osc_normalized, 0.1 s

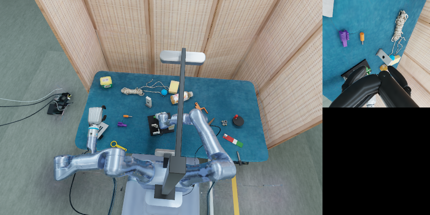R 347 69 71, -55 36 -76, 84 21 -51, 32, tips -31 98 112, -52 123 135, -52 87 95, -55 85 65, -70 83 53. L 352 422 219, 53 -47 -70, 82 7 57, 38, tips 23 97 120, 45 124 139, 38 76 82, 48 74 63, 62 70 51. Camera -155 32 1297, 47 2 -88, 8 -100 2

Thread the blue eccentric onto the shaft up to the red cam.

[0.000, -0.002, 0.000, 0.000, 0.000, 0.000, 0.07, -0.006, -0.005, 0.011, -0.001, 0.013, 0.003, 0.000, 0.000, 0.000, 0.000, 0.000, 0.000, 0.000, 0.000, 0.000, 0.000, 0.000, 0.000, 0.000, 0.000, 0.000, 0.09, 0.000, 0.000, 0.000, 0.000, 0.000, 0.000, 0.000, 0.000, 0.000, 0.000, 0.000, 0.000, 0.000, 0.000, 0.000]
